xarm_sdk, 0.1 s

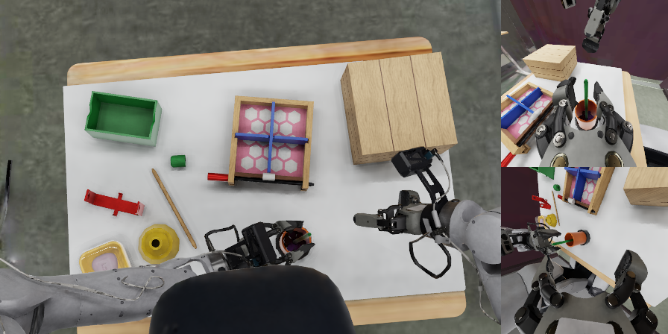R 288 -242 180, 26 64 -72, 22 -77 -60, 117. L 254 -111 158, 33 -94 -8, -94 -33 -1, 30. Camera 186 -9 1345, 17 -1 -99, -8 -100 0
right.set_servo_cartesian([287.7, -241.9, 180.2, -140.6, -20.2, 0.3])
right.set_gripper_position(822)
left.set_servo_cartesian([254.5, -110.9, 158.0, -173.9, -85.6, -76.9])
left.set_gripper_position(214)

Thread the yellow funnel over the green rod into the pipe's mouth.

right.set_servo_cartesian([287.8, -241.7, 180.4, -140.5, -20.2, 0.2])
right.set_gripper_position(826)
left.set_servo_cartesian([249.6, -96.8, 162.8, -174.2, -85.6, -76.6])
